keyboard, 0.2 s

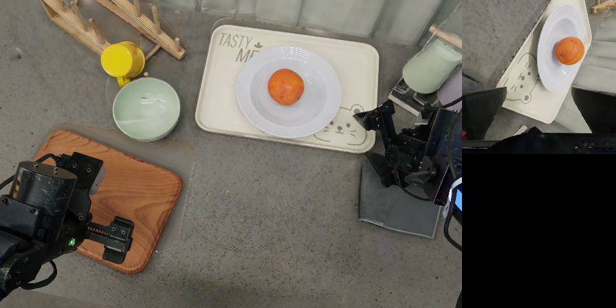R 247 748 327, -41 69 60, -39 -73 56, 84. L -208 648 147, 12 92 37, -95 0 31, 86. Camera 862, 0 93 36, 100 0 0

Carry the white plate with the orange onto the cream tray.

R> d17 r16 s14
